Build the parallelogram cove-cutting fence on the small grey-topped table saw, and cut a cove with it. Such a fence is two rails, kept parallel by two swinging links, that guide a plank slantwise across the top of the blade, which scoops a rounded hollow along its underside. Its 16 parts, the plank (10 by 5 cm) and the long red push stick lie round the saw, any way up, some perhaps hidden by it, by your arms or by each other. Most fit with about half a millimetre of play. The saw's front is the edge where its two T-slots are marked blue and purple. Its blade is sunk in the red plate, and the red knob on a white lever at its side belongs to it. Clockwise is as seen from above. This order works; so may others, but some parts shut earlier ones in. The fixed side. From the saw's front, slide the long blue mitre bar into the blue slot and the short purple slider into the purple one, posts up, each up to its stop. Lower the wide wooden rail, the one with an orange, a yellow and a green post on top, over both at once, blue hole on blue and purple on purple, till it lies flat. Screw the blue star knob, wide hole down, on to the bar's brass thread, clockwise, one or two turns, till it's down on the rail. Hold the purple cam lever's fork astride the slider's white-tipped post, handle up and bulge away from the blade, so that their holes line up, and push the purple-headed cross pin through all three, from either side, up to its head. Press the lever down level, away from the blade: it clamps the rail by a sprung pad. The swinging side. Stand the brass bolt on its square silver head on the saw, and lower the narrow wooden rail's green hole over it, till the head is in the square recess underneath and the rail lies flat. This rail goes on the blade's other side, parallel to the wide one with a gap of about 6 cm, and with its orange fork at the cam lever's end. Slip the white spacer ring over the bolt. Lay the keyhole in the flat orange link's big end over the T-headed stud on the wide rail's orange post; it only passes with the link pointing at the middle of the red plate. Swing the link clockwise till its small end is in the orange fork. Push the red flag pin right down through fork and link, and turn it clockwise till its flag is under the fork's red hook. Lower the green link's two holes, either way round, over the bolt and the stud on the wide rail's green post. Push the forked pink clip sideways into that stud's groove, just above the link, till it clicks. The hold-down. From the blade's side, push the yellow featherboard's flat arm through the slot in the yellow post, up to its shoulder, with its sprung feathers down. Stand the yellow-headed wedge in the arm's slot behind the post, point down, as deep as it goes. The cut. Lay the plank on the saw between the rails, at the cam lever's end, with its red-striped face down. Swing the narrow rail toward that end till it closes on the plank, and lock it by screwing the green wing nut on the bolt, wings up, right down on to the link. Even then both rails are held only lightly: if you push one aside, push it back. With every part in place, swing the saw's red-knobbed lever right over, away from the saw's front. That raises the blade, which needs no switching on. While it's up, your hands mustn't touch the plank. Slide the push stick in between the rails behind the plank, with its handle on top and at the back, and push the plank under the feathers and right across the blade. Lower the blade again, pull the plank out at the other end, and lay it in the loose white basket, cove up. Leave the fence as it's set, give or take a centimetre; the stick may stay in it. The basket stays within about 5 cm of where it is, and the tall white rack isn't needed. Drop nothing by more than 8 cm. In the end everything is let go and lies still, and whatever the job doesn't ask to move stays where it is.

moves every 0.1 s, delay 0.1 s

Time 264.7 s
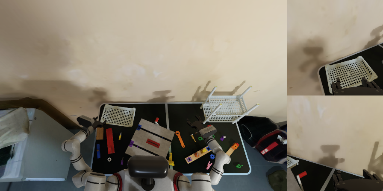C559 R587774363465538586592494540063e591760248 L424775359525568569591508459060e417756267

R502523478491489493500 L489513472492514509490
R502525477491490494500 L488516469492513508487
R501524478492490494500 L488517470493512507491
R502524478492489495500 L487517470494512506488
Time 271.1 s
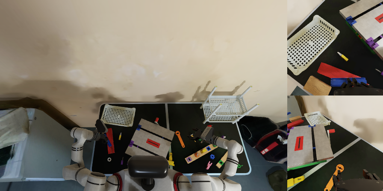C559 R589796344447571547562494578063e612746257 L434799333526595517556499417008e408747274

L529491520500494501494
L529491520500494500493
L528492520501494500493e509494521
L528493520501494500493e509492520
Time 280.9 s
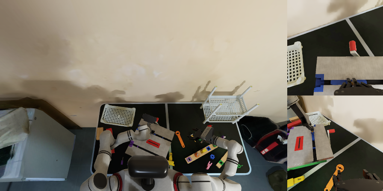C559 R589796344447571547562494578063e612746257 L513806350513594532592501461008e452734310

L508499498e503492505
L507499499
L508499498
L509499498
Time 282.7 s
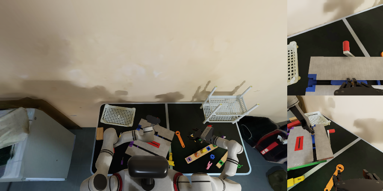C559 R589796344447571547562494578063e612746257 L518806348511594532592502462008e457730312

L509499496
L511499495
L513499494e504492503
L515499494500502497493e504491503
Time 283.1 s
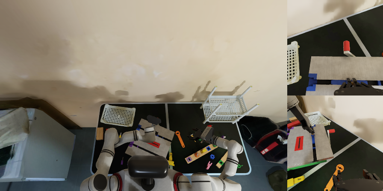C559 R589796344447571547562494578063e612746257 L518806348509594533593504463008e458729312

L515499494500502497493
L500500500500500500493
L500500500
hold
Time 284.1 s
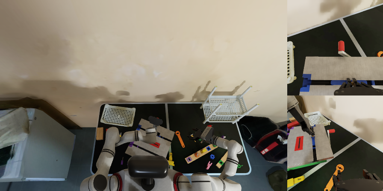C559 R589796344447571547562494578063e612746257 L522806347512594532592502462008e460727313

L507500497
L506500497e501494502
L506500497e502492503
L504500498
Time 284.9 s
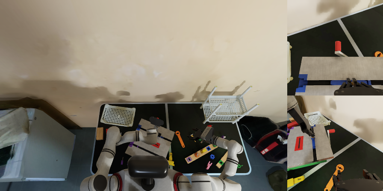C559 R589796344447571547562494578063e612746257 L524806345513594532592500461008e461725313

L502500499e500495502
Le499495502
hold
hold
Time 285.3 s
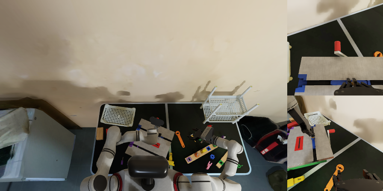C559 R589796344447571547562494578063e612746257 L525806345513594532592500461008e461724314

hold
L501500500501501500514
L501500500501501500510
L501500499500500500507
hold
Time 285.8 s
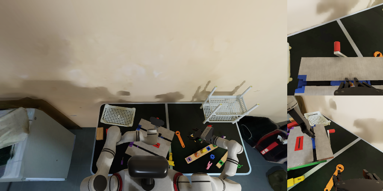C559 R589796344447571547562494578063e612746257 L525806345513593533592501461017e461724314

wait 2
L498491496
L497482493
L497478494
L497480495
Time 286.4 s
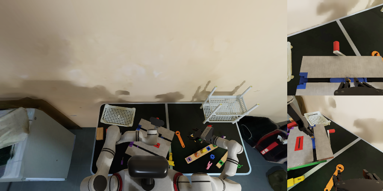C559 R589796344447571547562494578063e612746257 L525801343514594532592500461017e461723314

L498488498
L499496500
hold
hold
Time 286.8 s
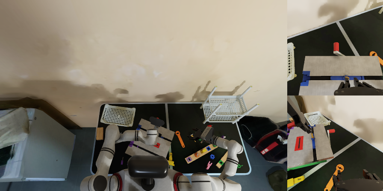C559 R589796344447571547562494578063e612746257 L524798342513594533592500461017e460720315

hold
L499489501500501499500
L499478501
L495475506499503498491
L491478509497505497491
L487501512497503497487
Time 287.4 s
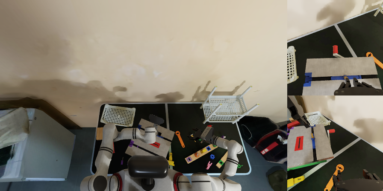C559 R589796344447571547562494578063e612746257 L523790343517594530590498457010e457718316

L489521511498502497493
L492533506498502498500
L495531505498501498500
L498521501
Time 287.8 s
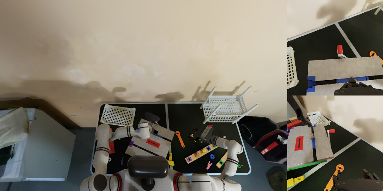C559 R589796344447571547562494578063e612746257 L519797347521594527589493454000e449721316

L499517500
L501516500500501499500
L500517499e500514494
L500513500e501512495
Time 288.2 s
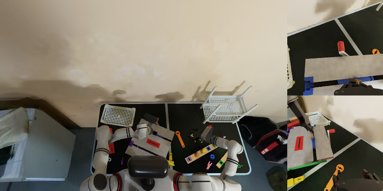C559 R589796344447571547562494578063e612746257 L519804347523594526588492453000e448726314

L501511499
L501508500
L501508499
L501508500
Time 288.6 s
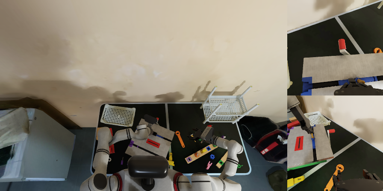C559 R589796344447571547562494578063e612746257 L519808347523594526588492453000e448729313

L500508500
L500507500
L500504499
L500502499
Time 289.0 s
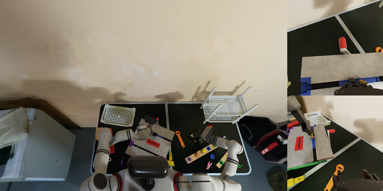C559 R589796344447571547562494578063e612746257 L519811347523594526588492453000e448730312

hold
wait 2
L504500499
L506500498
L505500499
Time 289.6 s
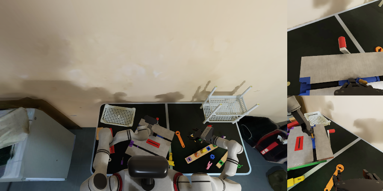C559 R589796344447571547562494578063e612746257 L520811347523594526588492453000e449730312

L503500499
L504500499
L505499499
L505499500
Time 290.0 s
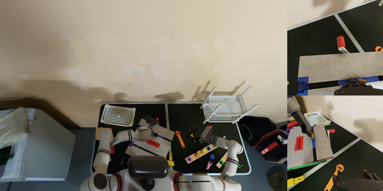C559 R589796344447571547562494578063e612746257 L520812346522594526588492453000e450730312

L506498500
L507498499
L500500500500500500500
hold
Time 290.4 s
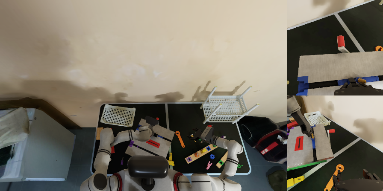C559 R589796344447571547562494578063e612746257 L520812346521594526588493454000e451730312

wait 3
L499491501
L497483502
L495480503
L494482503
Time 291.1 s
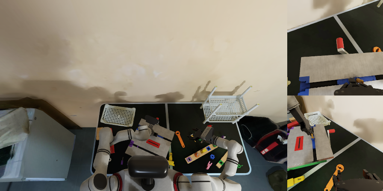C559 R589796344447571547562494578063e612746257 L520808346522594526588492453000e450729313

L496490502
L498497501
hold
hold
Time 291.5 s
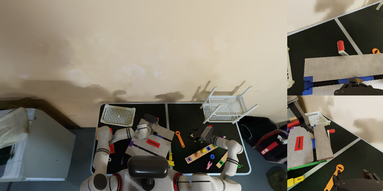C559 R589796344447571547562494578063e612746257 L519804347522594526588492453000e449727314

hold
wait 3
R503501499500498493500 L496500500500507502500
R506501499500497486500 L494500500501514503500
R513501499500496482500 L486499501502516503500
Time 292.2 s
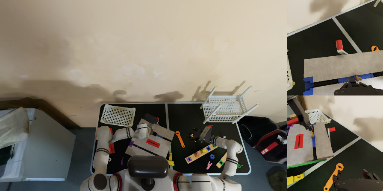C559 R589796343451574546560491579063e612745257 L518804346522594524584494447000e447726314

R519501499499495482500 L479498499501517503500
R525501499499494482490 L472498498501516503500
R527501500498493482490 L468497498502516502500
R532502499497494482487 L465498497501515502500
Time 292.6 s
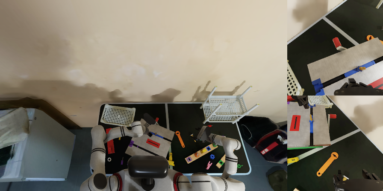C559 R597797343468585542550477584057e615742258 L510803345524595521568499427000e439724314

R534501499497494482492 L464498498501514502500
R535502498497494483489 L465498498501513501500e466500490
R535502499497493485492 L465497498501512501500e467500488
R536503499496494486490 L464497497501511501500
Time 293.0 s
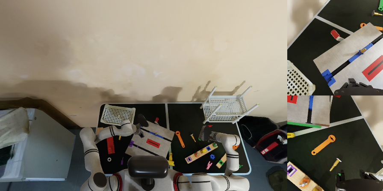C559 R610798343486592537536470588043e619736261 L497802343526595517550502413000e425722311

R536503499496495486493 L464497497501511501500
R535503499495495486490 L464498497501511501500
R535504500495495487493 L465497497501510501500
R535504501495494487490 L465497497502510501500
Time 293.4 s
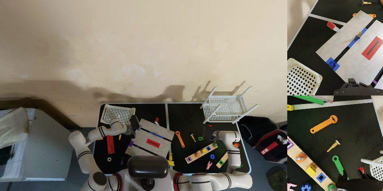C559 R624800342501595530522470593032e621732265 L483801341527595514534504406000e413720305

R535505500495494487493 L465497498502511501500
R534505500495494487494 L465497497501511501500
R534506500494494487500 L465497497501510500500
R534508501493494486500 L464497498501511500500e480498479
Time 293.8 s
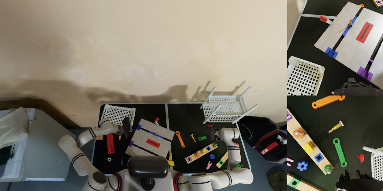C559 R638803342517596524509475596023e621730269 L469799339528595512516507401000e404716298

R533510502492494486500 L464497497501511500500e483499480
R530512502492493486500 L465498496501512500500
R525513502492493486500 L465498496502512501500
R514509502495496492500 L477499498501506501500
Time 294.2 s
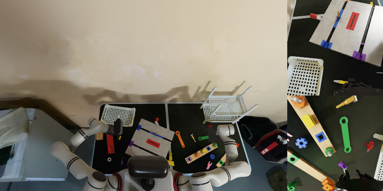C559 R652808341535593515496485599022e620729276 L456798338530595509496510401000e397715291

R508509503495497493500 L481499498501506500500
R509510502494496492500 L482498498501510500500
R507512502494496493500 L479499498501508500500
R505507502496497495500 L487499499501505500500
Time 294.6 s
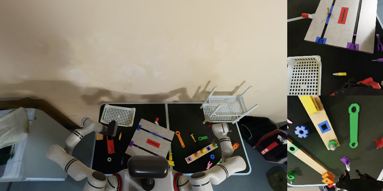C559 R657812341545589510489495599022e617731281 L448797337531595507483512402000e395713287

R502507503498498497500 L488500499500505500500
R502508502 L490499500501507500500
R501508501499499499500 L490499500501506500500
R501507501 L491499499501506500500
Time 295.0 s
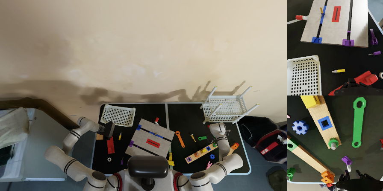C559 R658815342548587508487498599022e615732283 L444797336531595505474514405000e394713286

R501507502499499499500 L491500499501505500500
R501505502 L494500499500503500500
R499503502 L494500499501508500500
L494499500502513499500
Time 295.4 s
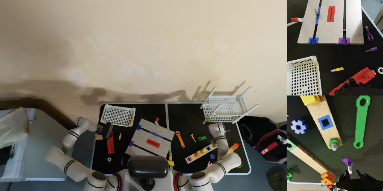C559 R659817342549587507487499599022e614733284 L441797336532595503466515407000e393713285

L496499500501508499500
hold
hold
hold
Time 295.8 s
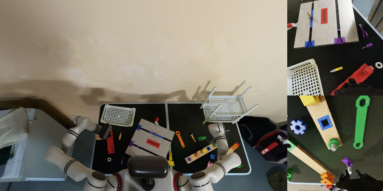C559 R659817342549587507486499599022e613733285 L440796335533594502457516411000e394713285

hold
R504506501500501500500
R508511501500503500500
R505508502
R503507503
R504508502
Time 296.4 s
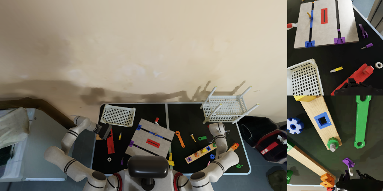C559 R661820343549587506489499599022e611734287 L440796336533594502457517411000e394713286

R504509500
R501506501
R501505501
R503505501
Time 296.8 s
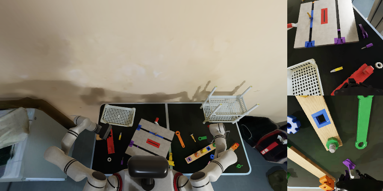C559 R663823343549587506489499599022e610734288 L440796336533594502457517411000e394713286

R503506501
R503507501
R501504501500500500477
R499501501500500500477
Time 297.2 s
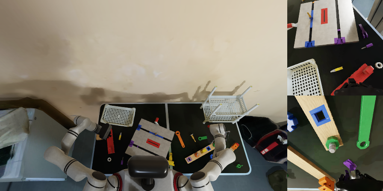C559 R664825343550587506489500599017e609735290 L440796336533594502457517411000e394713286

R499500501500500500488
R500500500500500500492
R499500500500500500492
R499500500500500500492
hold
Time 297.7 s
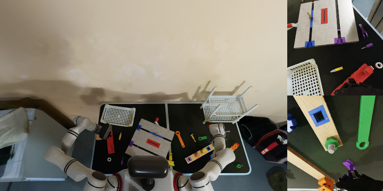C559 R664825343550587506489499599009e609734290 L440796336533594502457517411000e394713286

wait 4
R501489499
R501478499
R496471499500499500492
R489471497500498500492
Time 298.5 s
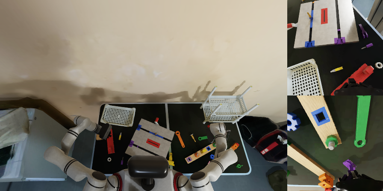C559 R663820343549587506488500599009e611733288 L440796336533594502457517411000e394713286

R480476495500497500492
R476480493
R472484494499498500492
R472485495500497500492
